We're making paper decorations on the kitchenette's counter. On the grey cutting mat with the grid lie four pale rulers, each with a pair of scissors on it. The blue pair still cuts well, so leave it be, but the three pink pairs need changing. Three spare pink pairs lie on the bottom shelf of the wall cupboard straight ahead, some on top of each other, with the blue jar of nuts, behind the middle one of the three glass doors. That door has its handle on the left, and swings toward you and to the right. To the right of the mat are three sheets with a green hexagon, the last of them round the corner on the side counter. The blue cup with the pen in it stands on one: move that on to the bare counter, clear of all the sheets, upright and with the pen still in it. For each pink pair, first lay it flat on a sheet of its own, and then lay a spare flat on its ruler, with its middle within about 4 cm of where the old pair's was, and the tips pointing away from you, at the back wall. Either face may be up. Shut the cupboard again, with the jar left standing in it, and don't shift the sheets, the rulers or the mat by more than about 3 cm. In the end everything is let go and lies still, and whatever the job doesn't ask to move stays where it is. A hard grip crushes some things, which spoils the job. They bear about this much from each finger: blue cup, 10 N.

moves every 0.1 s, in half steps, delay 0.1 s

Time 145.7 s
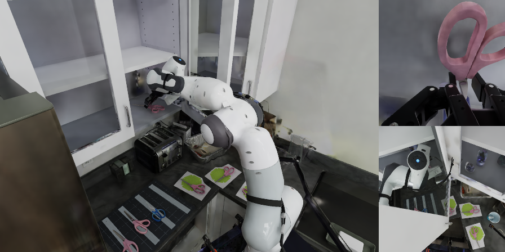C533 R444638518446580525458501409028e537590398

R514494477
R508496483
R505492486
R503488488
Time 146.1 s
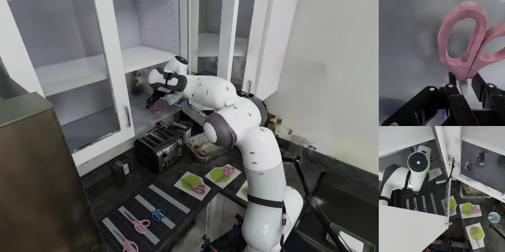C533 R445639517447581525458500409028e539588396

R501488490
R501492492
R500498496
hold
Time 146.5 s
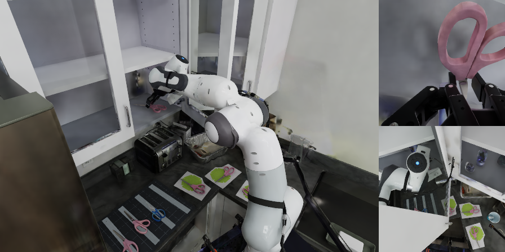C533 R445637515446580524459500409028e540587396

R502504502
R502504502
hold
hold
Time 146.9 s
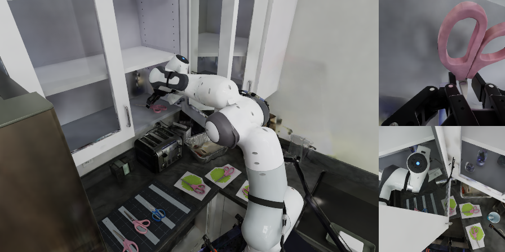C533 R446638515446581524459500409028e541586394

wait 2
R512500479
R528500456
R551498410
R570492370
R583490339
R593490318
